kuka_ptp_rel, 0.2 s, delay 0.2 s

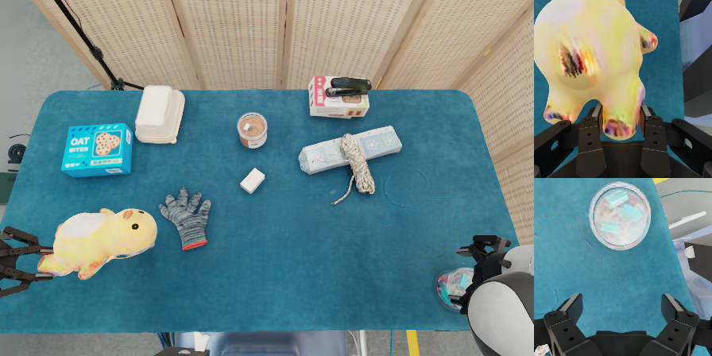R joints -13 -25 -8 -164 -2 142 43, 331 -369 175, 5 3 -100, -95 31 -4, 85. L joints 13 0 38 -143 -28 115 102, 291 467 147, 8 -57 -82, -98 -21 5, 38. Camera 281 9 759, 36 2 -93, 8 -100 0

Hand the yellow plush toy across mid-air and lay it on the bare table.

R: PTP_REL {A1 -2.24, A2 2.34, A3 -1.09, A4 1.41, A5 -1.88, A6 0.19, A7 0.52}
L: PTP_REL {A1 1.17, A2 3.93, A3 0.08, A4 1.86, A5 -2.41, A6 0.02, A7 4.03}
L: GRIP(0.1)
